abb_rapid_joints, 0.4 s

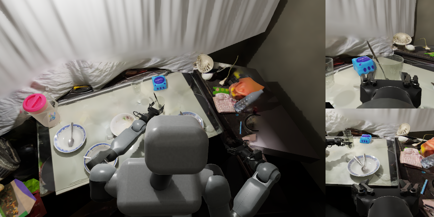R joints 84 -74 -85 117 3 -29 -79, 298 -455 227, 76 29 -58, 37 -93 2, 89. L joints 34 -69 20 -71 -33 1 -6, 656 -19 114, 84 -49 -23, -50 -86 0, 71. Camera -142 9 1372, 51 -3 -86, -2 -100 3
T_ROB_R: MoveAbsJ [84.1,-74.2,-84.9,116.9,3.1,-29.0,-79.2], vmax, fine, tool0;
T_ROB_R: g_MoveTo 89.4;
T_ROB_L: MoveAbsJ [34.4,-68.8,20.3,-71.3,-32.5,1.2,-6.3], vmax, fine, tool0;
T_ROB_L: g_MoveTo 71.1;

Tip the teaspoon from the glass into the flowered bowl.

T_ROB_L: MoveAbsJ [34.3,-68.8,20.2,-71.4,-32.4,1.0,-6.3], vmax, fine, tool0;
T_ROB_L: g_MoveTo 30.5;
